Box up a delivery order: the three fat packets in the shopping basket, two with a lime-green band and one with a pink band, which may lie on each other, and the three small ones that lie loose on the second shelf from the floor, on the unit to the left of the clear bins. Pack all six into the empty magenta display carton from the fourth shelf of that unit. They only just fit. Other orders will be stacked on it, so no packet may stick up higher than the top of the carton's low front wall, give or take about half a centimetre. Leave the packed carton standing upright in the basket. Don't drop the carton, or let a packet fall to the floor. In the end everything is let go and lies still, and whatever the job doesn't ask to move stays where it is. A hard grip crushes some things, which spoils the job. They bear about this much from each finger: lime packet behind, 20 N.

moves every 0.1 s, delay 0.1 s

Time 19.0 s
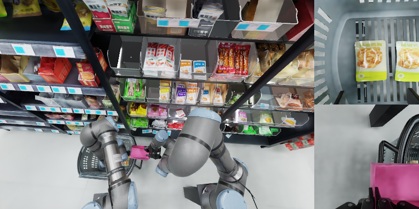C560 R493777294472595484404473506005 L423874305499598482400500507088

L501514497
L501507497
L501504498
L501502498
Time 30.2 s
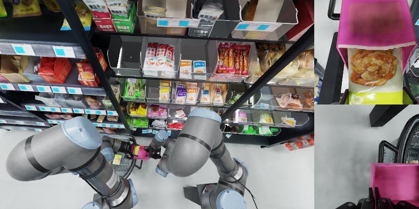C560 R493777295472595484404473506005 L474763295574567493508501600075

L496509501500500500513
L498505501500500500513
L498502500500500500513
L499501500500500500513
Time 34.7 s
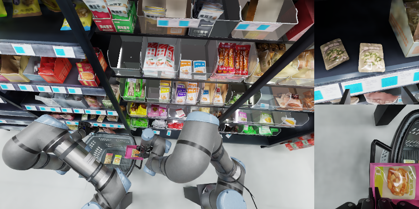C560 R482776295486598484401486506005 L367785356515572568598500478075

L499502500
hold
hold
hold
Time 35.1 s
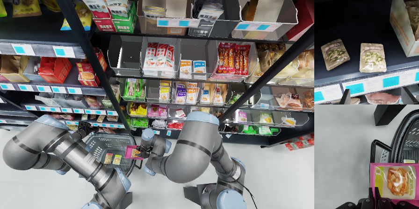C560 R482776295486598484401486506005 L366786356515572568598500478075

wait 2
L502501505
L504503509499501500500
L507506521
L509510532499502500500
L511513540
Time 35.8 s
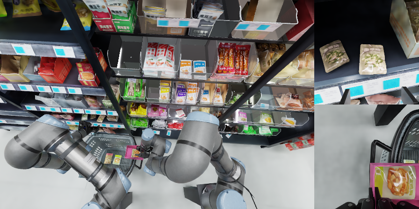C560 R482776295486598484401486506005 L367787359515572568597500477075

L512516545
L512518542
L511519538500501499500
L508518529
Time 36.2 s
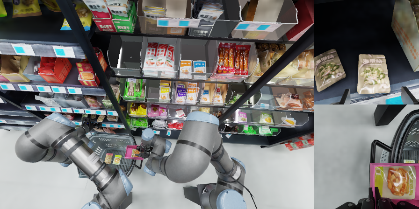C560 R482776295486598484401486506005 L370791369516572567597500476075

L506517521
L504512513
L502508507
L501505504500500500460
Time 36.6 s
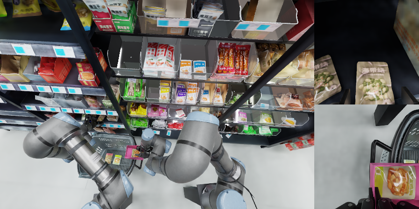C560 R482776295486598484401486506005 L371794374517572568597500476075

L501503502500500500460
L501502501500500500460
hold
L500501500500500500464
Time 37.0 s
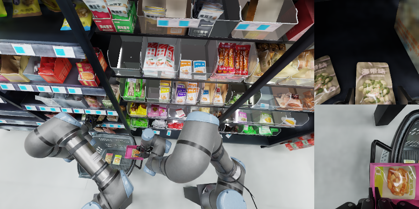C560 R482776295486598484401486506005 L371794375517571568597500476052

L502500498499500500478
L501499498499500500479
L501499498499500500480
L501499498499500500480
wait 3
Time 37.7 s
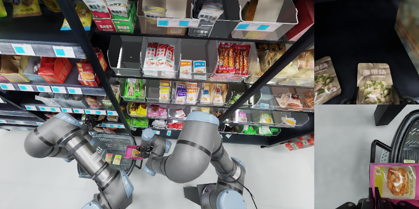C560 R482776295486598484401486506005 L371794374517572567597500476050

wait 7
L499495499
L498490496
L495487485
L493486474
L488487455
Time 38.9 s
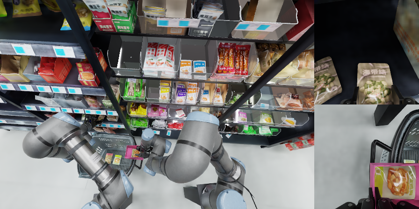C560 R482776295486598484401486506005 L371792372517572567597500476050

L484488439
L487485425499500499490
L491482416497500499490
L512475418493499499490
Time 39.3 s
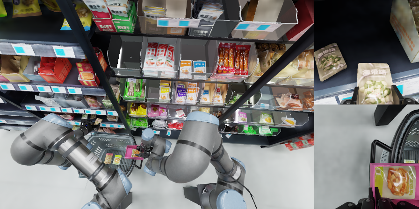C560 R482776295486598484401486506005 L367788357517572567597500476050

L531469423488499499490
L553462430483498499490
L569458436480497499490
L579455440477497499490
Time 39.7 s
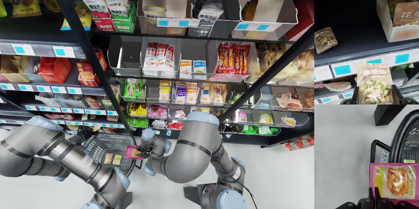C560 R482776295486598484401486506005 L375780339517579559597497477050

L586453442476497499490
L589453443475497499490
L590453443475497500490
L592455443475497500490
